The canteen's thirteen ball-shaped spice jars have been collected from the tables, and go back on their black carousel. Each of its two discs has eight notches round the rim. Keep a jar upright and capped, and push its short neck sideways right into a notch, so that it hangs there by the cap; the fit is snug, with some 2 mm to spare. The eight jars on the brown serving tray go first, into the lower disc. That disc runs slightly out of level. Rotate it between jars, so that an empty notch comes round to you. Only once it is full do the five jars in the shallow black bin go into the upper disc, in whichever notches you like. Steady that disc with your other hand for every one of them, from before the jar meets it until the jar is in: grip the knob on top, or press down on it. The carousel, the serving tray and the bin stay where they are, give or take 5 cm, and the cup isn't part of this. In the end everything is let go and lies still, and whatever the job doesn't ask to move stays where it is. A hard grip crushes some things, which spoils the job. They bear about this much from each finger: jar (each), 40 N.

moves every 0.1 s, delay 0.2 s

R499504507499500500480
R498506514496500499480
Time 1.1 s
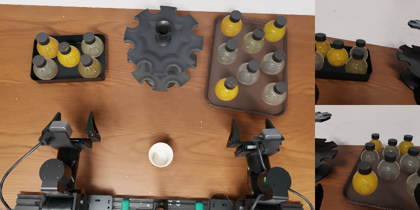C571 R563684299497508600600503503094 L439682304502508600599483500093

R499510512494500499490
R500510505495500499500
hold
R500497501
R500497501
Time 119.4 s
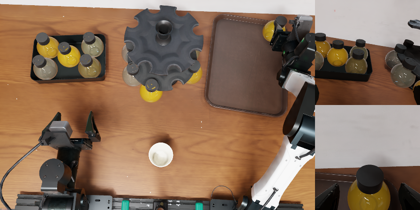C571 R610698390508524597600500492060 L439682304502508600599483500093

R499504498
R499504498
R499504498
R499503498
R499502499
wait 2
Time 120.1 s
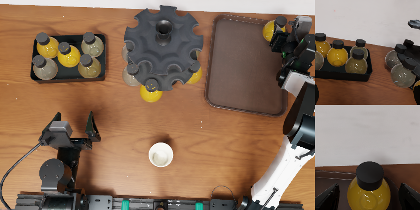C571 R610699389508525596600500491060 L439682304502508600599483500093

hold
R500503507
R501505513
R502507521
R502501525
R502495525503500499500
R502491521503500498500
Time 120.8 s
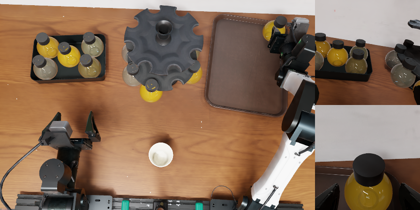C571 R611705392508528596600501491060 L439682304502508600599483500093

R500491518503500498500
R499491517503500499500
R498492516503499499500
R497493516
R496493515
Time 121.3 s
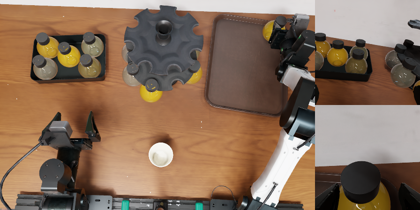C571 R613707397509527596600501490060 L439682304502508600599483500093

R495493516
R494492513
R494490511
R493489509
R493489509
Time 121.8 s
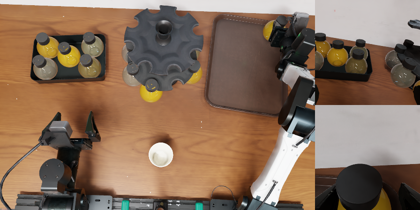C571 R614708399509527596600501490060 L439682304502508600599483500093

R493489509
R493489509
R494491507
R496495504
R499499501
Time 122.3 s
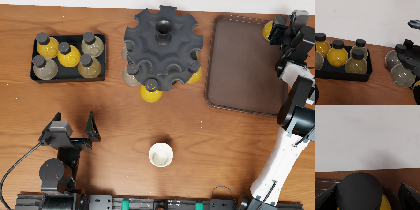C571 R613706401509526596600501491060 L439682304502508600599483500093

hold
hold
R500500500500500500495
R500500500500500500495
R500499500500500500490
R500499500500500500490
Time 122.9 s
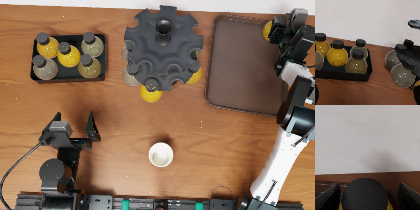C571 R612705402508525596600500491057 L439682304502508600599483500093

R500499500500500500490
R500499500500500500490
R500499500500500500490
R500499500500500500490
R500499500500500500495
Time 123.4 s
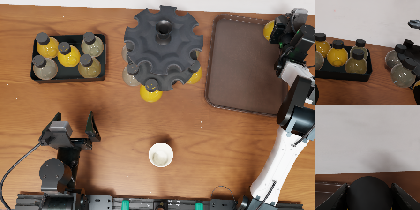C571 R612706402508525596600500491041 L439682304502508600599483500093

R500499500500500500495
R500490500500499499495
R500481500500498499505
R491468490501494499500
R481455480503490499500
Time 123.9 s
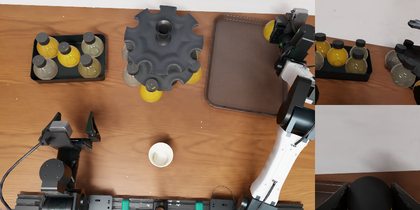C571 R613706402508526596600501491041 L439682304502508600599483500093

R472457470504489499500
R467461467505489498500
R464472466505489498500
R469482474504490498500
R468486474503490498500
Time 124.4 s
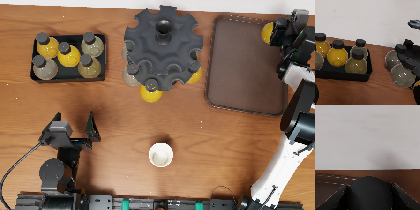C571 R606699394502527596600503498041 L439682304502508600599483500093

R467485470504491497500
R463483466505490497500
R470480474505491497500
R470482474505491497500
R469484470505491497500
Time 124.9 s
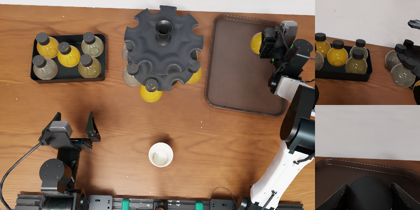C571 R594700384494527596600503506041 L439682304502508600599483500093

R463487465504490497500
R470486473504491498500
R470485472504491498500
R469486469505492498500
R464488464505491498500
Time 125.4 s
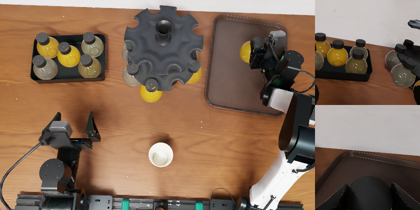C571 R584700374486526596599503513041 L439682304502508600599483500093

R471488472504492498500
R472490471503492498500
R470489468504492498500
R464489464505490498500
R471489472504492498500
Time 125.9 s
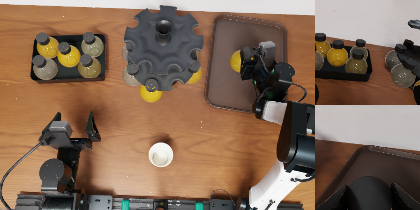C571 R573700364480525595598503520041 L439682304502508600599483500093

R473491471504492498500
R471491468504492498500
R466493463504491498500
R473492471504493498500
R475493471504493499500
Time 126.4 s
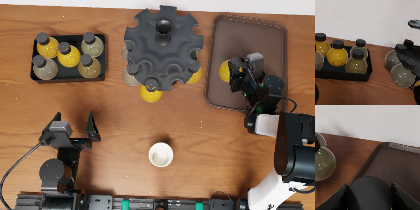C571 R562700354472523593596503528041 L439682304502508600599483500093

R474493468504493499500
R469494462504493499500
R476494471503494499500
R477495471503495499500
R477495470503496499500
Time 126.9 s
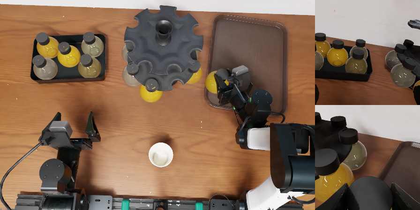C571 R549701343463522590593502538041 L439682304502508600599483500093

R471496464503494500500
R480495473503496500500
R478497477503497500500
R473497478503496500500
R468499477502495501500
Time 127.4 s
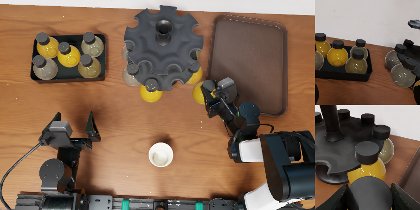C571 R538701334456521587589501545041 L439682304502508600599483500093

R479502482
R483504491500499500500
R486507498499499500500
R485505501
R487498505502499501500
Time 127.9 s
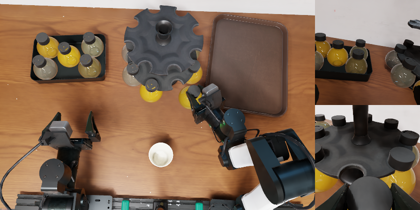C571 R526701329449519584586500552041 L439682304502508600599483500093

R489495505
R491495504502499501500
R492495503
R492496503
R492498502502499501500
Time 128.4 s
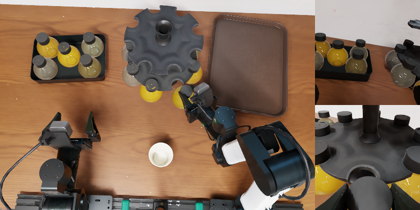C571 R520703331447520583584500554041 L439682304502508600599483500093

R492499502
R495497501
R498494500
R500494500
R500494500
